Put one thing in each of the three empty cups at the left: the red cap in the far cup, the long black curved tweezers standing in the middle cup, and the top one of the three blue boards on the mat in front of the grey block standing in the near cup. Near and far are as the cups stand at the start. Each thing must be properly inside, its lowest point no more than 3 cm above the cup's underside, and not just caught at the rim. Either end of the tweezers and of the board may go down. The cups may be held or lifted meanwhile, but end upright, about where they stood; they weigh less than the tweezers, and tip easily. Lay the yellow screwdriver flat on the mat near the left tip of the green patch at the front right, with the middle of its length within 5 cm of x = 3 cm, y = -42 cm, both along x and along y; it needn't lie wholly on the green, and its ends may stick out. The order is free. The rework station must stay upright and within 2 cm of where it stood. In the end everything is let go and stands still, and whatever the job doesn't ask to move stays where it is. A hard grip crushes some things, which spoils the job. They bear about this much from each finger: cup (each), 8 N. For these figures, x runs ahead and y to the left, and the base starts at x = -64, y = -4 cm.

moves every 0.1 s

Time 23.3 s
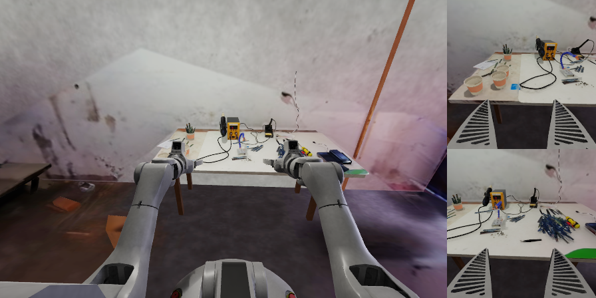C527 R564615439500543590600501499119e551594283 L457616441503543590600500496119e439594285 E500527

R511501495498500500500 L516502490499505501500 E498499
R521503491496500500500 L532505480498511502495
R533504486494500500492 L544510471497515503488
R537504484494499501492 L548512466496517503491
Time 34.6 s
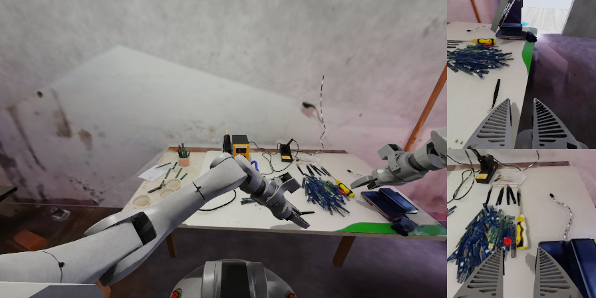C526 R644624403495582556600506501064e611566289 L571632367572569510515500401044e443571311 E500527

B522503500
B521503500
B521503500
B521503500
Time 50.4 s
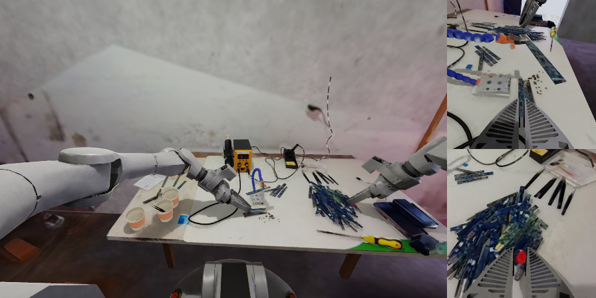C527 R635639397473589538581500559023e620554291 L528643391575566498507489401008e437540325 E500527

hold
hold
hold
hold
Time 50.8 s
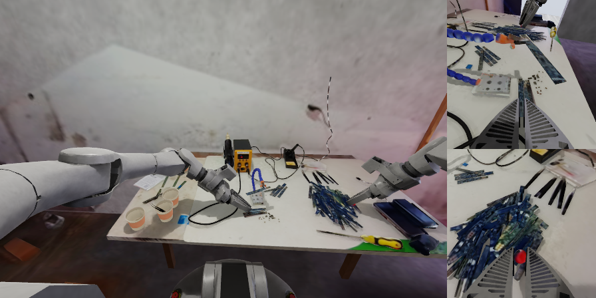C527 R635639397473589538581500559023e620554291 L528643391575566498507489401008e436540325 E500527

hold
R502489498 L497492499
R503477496 L495484499
R490464497501499502500 L482478498
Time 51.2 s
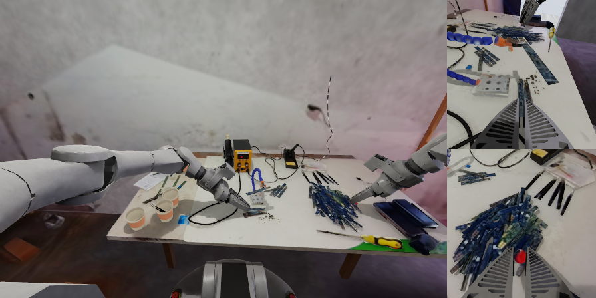C527 R635634396472589537580500560023e622552289 L526640390575566498506489401008e432538325 E500527

R477457499503497503500 L471476496
R459463500504494504500 L458476494
R448472501505493504500 L452475493500499501500
R442477501505493505500 L448474492499498505500
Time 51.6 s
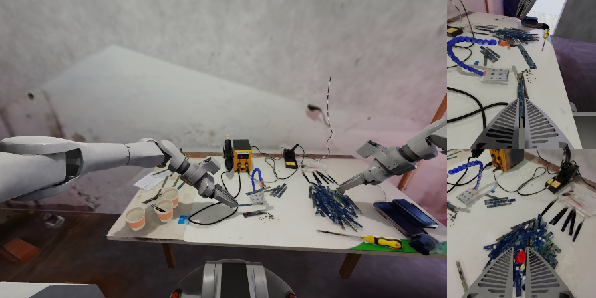C527 R616620397463584540575501566023e627548283 L510632387574568498507489401008e418531320 E500527

R442478500504493505500 L448473492499498508500
R443479501504492505500 L449472494499498511500e469473481
R441478502505492505500 L449472494498498513500e475472482
R440478502505492505500 L450473492497497513500
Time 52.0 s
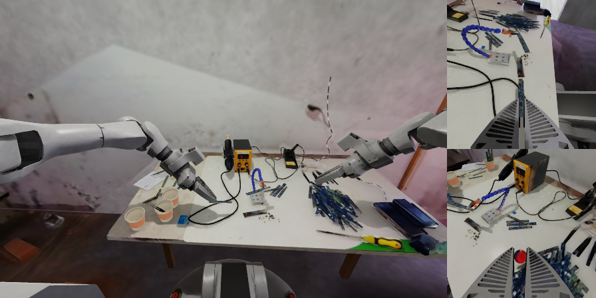C527 R592611398453578541567502574023e628548281 L489623384562579497512487401008e407520314 E500527

R440479502505493504500e494510504 L450472493498497514500
R438481502504493504500e491514507 L450471494499498514500
R435493496502493504500 L451471494499498514500
R435492497502494503500 L451473494498497514500
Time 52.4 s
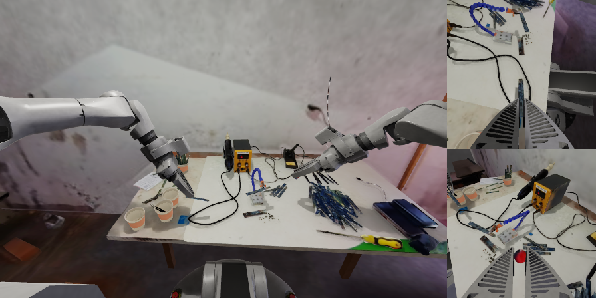C527 R568604399445573541560501580023e625552284 L468615380544590496517487402008e402510309 E500527

R434490498502495502500 L450475493498497514500
R433493497502496502500 L449479493499498514500
R432493497502496502500 L449482493499498514500
R432497495501496501500e472519523 L449486492498497514500
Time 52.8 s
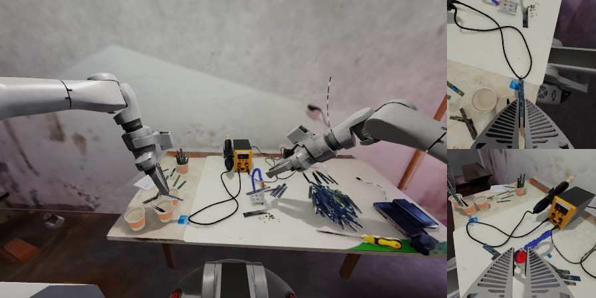C527 R545603399442571540557500582023e620556290 L449609377527596495522489403008e400503306 E500527

R432499495500497500500e467520525 L449489492498497514500e505476495
R431502494500497500500 L448492493498498515500e507476497
R431501494500497501500 L450487499500498515500
R432499494500497501500 L454491497499498513500
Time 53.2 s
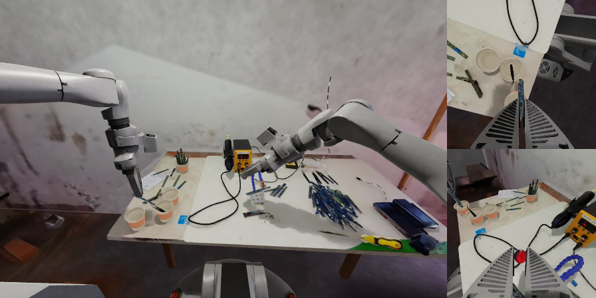C527 R516604398440571538554500584023e605564300 L423609373503600491528490405008e402495305 E500527

R435499494500497500500 L458494496499498512500
R447498495 L468492500500499509500
R457498496500498501500 L475494499500499507500
R476499498e490495509 L488495500500499504500
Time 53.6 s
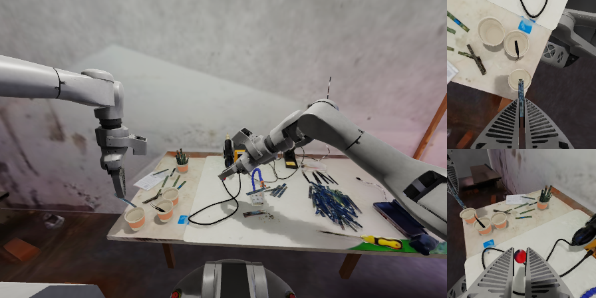C527 R497604395439570536551500586023e593567306 L410608372491599490531493405008e405491305 E500527

R491499499e500493505 L498497500e506492501
R502495506 L501498500e504494500
R502497503 L502495503
R501498502 L503497502
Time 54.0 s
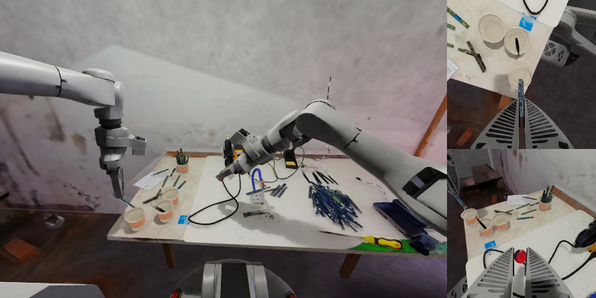C527 R496604396439570536551500586023e594566307 L410607372490599489532493405008e406490305 E500527

R500498501 L502497502
L501499500
hold
hold
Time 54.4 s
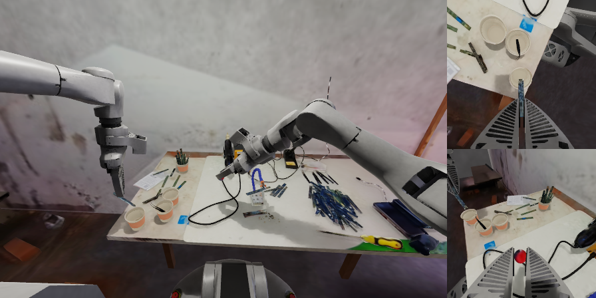C527 R496603396439570536551500586023e594565307 L410607372490599490532494405008e406489305 E500527

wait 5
L501510500
L502521500
L503534499
L503540498e508512512
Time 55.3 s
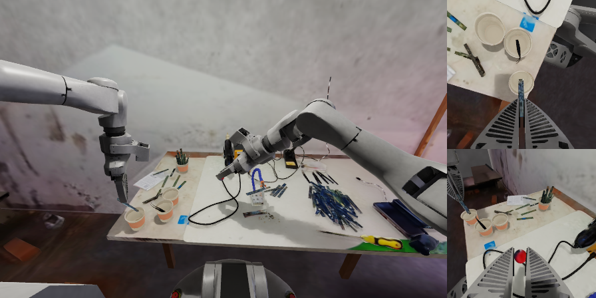C527 R496603396439570536551500586023e594565307 L411616372490599490531494405008e406493307 E500527

L501538497e510510512
L501530501
L502521501
L502514499
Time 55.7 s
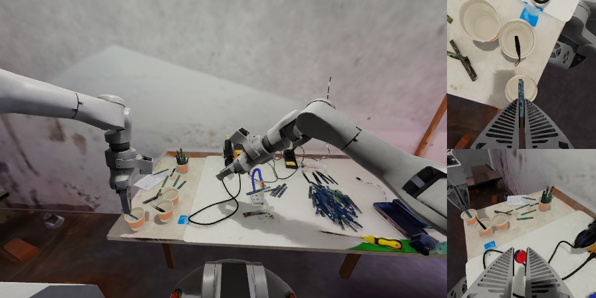C527 R496603396439570536551500586023e594565307 L412627372490599490532493405008e409497311 E500527

L501508501
L501507501
L501504501e505497503
Le505496502
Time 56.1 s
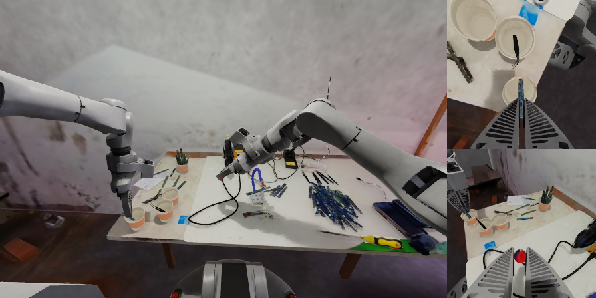C527 R496603396439570536551500586023e594565307 L412629371490599489532493405008e410497312 E500527

L500497504501501500514
L500499502501501500506
hold
hold
